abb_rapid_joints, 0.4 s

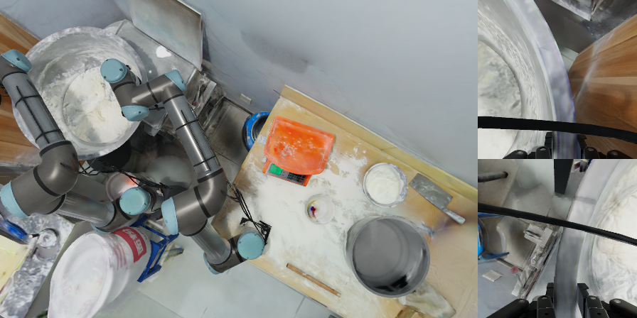R joints 136 -52 43 -84 -91 29, 431 367 301, 4 2 -100, -30 96 1, 30. L joints 143 -70 70 -93 -85 35, 270 881 309, -3 9 -100, -30 95 9, 29. Camera 232 -125 1458, 8 3 -100, 35 -94 0
T_ROB_R: MoveAbsJ [136.2,-52.2,43.4,-83.7,-91.0,29.2], vmax, fine, tool0;
T_ROB_R: g_MoveTo 30.0;
T_ROB_L: MoveAbsJ [142.5,-69.8,70.0,-92.9,-85.4,35.5], vmax, fine, tool0;
T_ROB_L: g_MoveTo 29.1;

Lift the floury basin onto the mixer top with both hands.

T_ROB_R: MoveAbsJ [134.5,-52.1,42.9,-83.3,-91.0,28.7], vmax, fine, tool0;
T_ROB_R: g_MoveTo 0.0;
T_ROB_L: MoveAbsJ [139.6,-69.2,68.9,-92.6,-85.0,34.0], vmax, fine, tool0;
T_ROB_L: g_MoveTo 0.4;
